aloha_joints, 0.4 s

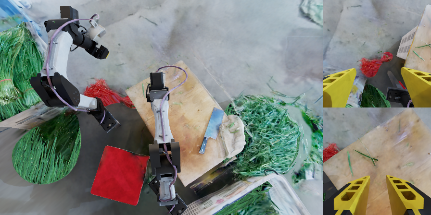R joints 54 124 101 -40 4 5, 319 137 82, 33 32 -89, 73 -68 3, 33. L joints 52 79 76 -69 17 40, 213 478 199, 41 6 -91, 17 -99 1, 93. Camera 105 -113 898, 19 21 -96, 75 -66 0
[0.915, 1.370, 1.318, -1.202, 0.295, 0.692, 0.99, 0.944, 2.160, 1.765, -0.698, 0.077, 0.094, 0.35]

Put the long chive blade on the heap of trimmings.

[0.915, 1.370, 1.318, -1.202, 0.295, 0.692, 1.00, 1.055, 2.319, 1.986, -0.815, 0.080, 0.133, 0.36]
